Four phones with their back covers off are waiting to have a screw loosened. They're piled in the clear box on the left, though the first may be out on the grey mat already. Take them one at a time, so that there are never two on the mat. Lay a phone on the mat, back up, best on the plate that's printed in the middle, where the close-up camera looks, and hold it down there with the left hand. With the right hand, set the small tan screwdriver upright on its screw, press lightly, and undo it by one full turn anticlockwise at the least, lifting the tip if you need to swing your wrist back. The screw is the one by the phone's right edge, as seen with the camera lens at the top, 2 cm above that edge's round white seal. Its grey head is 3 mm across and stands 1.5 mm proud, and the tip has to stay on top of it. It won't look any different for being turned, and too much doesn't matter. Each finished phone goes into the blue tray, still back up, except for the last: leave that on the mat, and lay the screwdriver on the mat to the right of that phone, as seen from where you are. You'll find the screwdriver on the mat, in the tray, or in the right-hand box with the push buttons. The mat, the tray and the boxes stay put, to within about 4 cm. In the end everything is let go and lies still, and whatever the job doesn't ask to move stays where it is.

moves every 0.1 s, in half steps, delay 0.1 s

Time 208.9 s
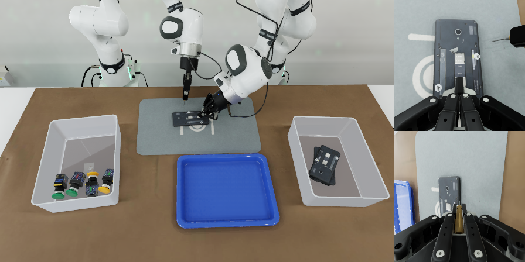C554 R495701434490575435495565576011e433601556 L509710419439579504494490599000e590580490

R562436531532492480490e439414427 L502506502
R564430531540492481490e431400399 L502506502
R557434522548490481490e427392370 L502506502
R546446507551490484490e431392344 L502506502
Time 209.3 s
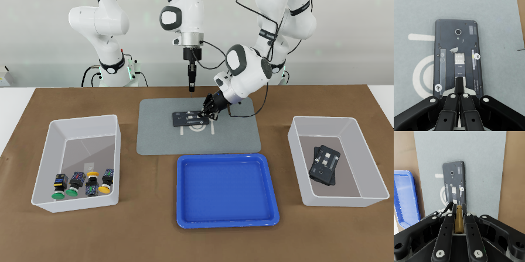C554 R502690437501582443499557582011e425593550 L509710419439579504494490599000e590580490

R529464490555490488490e439402323 L502506502
R514492475557492492490e450416308 L502506502
R499520462556494498490e465434299 L502506502
R485546453554494504490e481454298 L502506502
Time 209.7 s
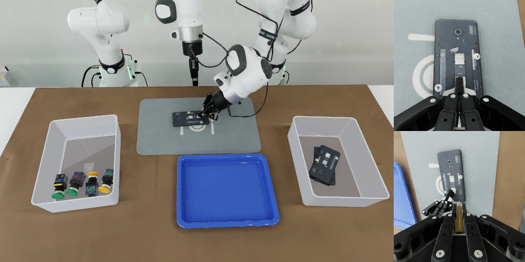C554 R505682435510593464501536593011e416580531 L509710419439579504494490599000e590580490

R476570448549496510490e496472307 L502506502
R468584447543496513490e511490322 L502506502
R464590451537496517490e520502345 L502506502
R463584457529496518490e526510372 L502506502
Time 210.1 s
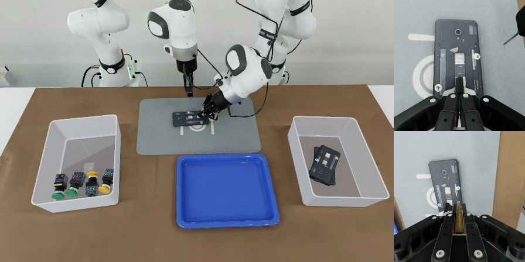C554 R498693427508599490501510600011e413576505 L509710419439579504494490599000e590580490

R468570466523496518490e525514402 L502506502
R478548474513496515490e521512433 L502506502
R491524483505494510490e515508461 L502506502
R497506488501494508490 L502506502
